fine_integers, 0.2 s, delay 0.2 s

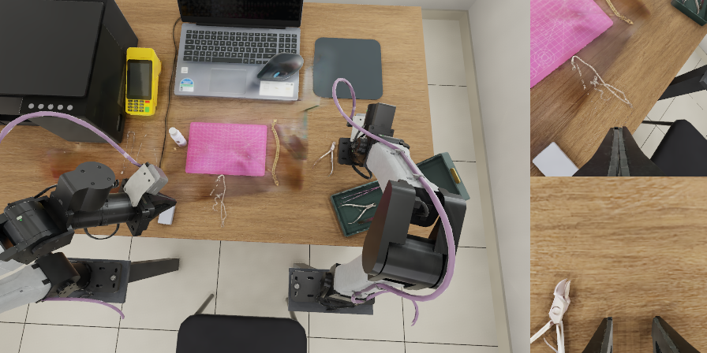R 353 -364 16, 29 0 -96, -2 -100 -1, 24. L 172 67 169, 23 -66 -72, -70 -62 35, 0. Camera 89 -142 808, 23 1 -97, 4 -100 0
35326,-36426,1628,-31028,383,-4645,2408,17221,6694,16914,23179,-8597,6357,0

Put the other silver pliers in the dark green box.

36273,-32183,6268,-31077,5988,-5216,2518,17228,6687,16941,23166,-8602,6372,0
